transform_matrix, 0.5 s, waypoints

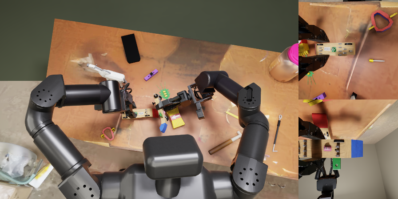R 370 -7 125, -28 91 -31, 1 32 95, 46. L 366 122 98, 2 -26 -97, 100 8 0, 34. Camera 13 58 1315, 32 -1 -95, -1 -100 1
right matrix: -0.961 0.012 -0.277 0.370 -0.259 0.324 0.910 -0.007 0.101 0.946 -0.308 0.125; gripper: 0.046
left matrix: -0.080 0.997 0.025 0.366 0.963 0.083 -0.255 0.122 -0.256 0.003 -0.967 0.098; gripper: 0.034

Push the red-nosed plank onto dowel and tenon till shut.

right matrix: -0.961 0.012 -0.276 0.370 -0.258 0.325 0.910 -0.007 0.100 0.946 -0.309 0.125; gripper: 0.000
left matrix: -0.081 0.996 0.029 0.369 0.962 0.086 -0.260 0.122 -0.262 0.007 -0.965 0.045; gripper: 0.071
